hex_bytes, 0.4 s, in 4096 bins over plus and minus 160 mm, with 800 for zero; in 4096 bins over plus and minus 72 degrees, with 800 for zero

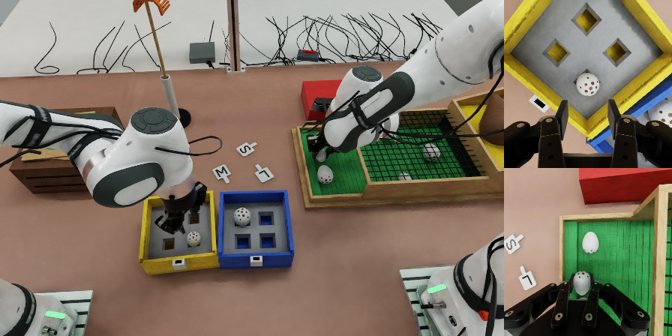R 219 816 665, -13 99 10, 99 13 6, 37. L -159 711 368, 0 100 0, 62 0 78, 44. Camera 869, 0 80 60, 100 0 0

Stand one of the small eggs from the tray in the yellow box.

8237D46A68008008009728008008008008008007E8
